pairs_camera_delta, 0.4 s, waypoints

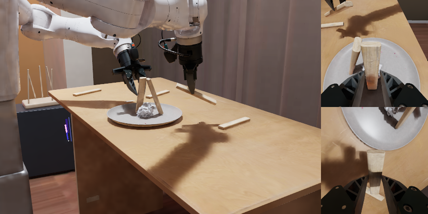R 102 -56 1114, 11 88 47, 10 -48 87, 24. L -72 -52 1229, 34 86 -37, -87 15 -47, 24. Camera 370, -1 -96 -27

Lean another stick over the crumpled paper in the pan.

R: position x=-66 y=-18 z=+0 rotation rx=+6.8 ry=+12.0 rz=+23.2 grip=-24 | L: position x=+0 y=+0 z=+0 rotation rx=+0.1 ry=+0.0 rz=+0.0 grip=-24
